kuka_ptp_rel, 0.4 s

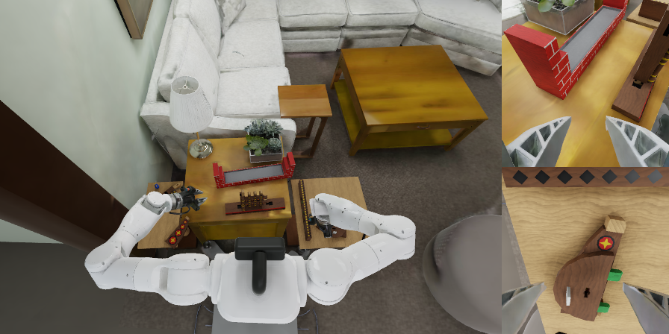R joints -20 -26 -21 -103 -7 45 56, 299 -373 73, -1 -29 -96, 100 1 -2, 83. L joints 71 -14 -39 -89 -49 4 -34, 439 265 152, 45 -58 -68, -79 -61 0, 34. Camera -98 8 1389, 50 1 -87, 0 -100 -1

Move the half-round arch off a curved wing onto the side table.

R: PTP_REL {A1 -1.53, A2 2.92, A3 1.78, A4 1.56, A5 3.57, A6 -1.96, A7 -2.80}
R: GRIP(83.3)
L: GRIP(34.9)
